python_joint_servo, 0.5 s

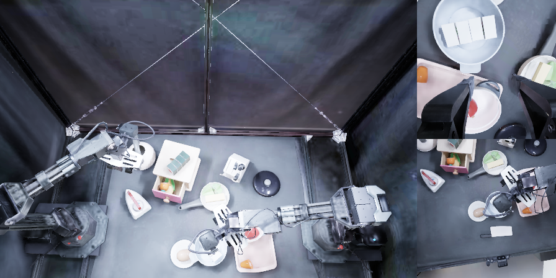R joints 3 2 17 -4 55 -27, -17 -63 135, 4 25 -97, 84 52 16, 47. L joints 41 -20 23 1 84 -35, 166 274 222, 3 -3 -100, 26 97 -3, 28. Camera -220 1 1242, 45 -1 -89, 2 -100 2
right.servo_j([0.060, 0.040, 0.297, -0.062, 0.968, -0.470])
right.gripper.move(0.047)
left.servo_j([0.712, -0.346, 0.396, 0.011, 1.463, -0.618])
left.gripper.move(0.028)

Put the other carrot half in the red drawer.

right.servo_j([0.103, -0.144, 0.704, 0.228, 0.657, -0.342])
